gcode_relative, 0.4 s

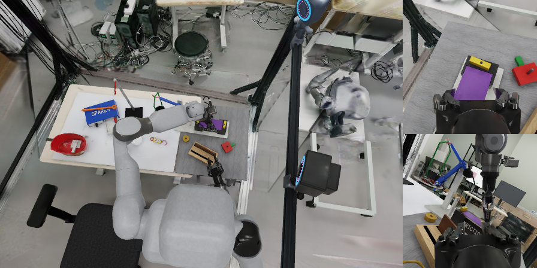R 369 -74 153, 94 33 -10, 34 -80 49, 32. L 593 -77 117, 20 -39 -90, -94 -32 -7, 80. Camera 62 -32 1294, 36 2 -93, 10 -99 1

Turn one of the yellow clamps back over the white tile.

T1 G91 G1 X0.0 Y0.0 Z0.0 A0.0 B0.0 C0.0 S31.8
T2 G91 G1 X-0.5 Y-0.7 Z0.3 A0.0 B0.0 C0.0 S76.0
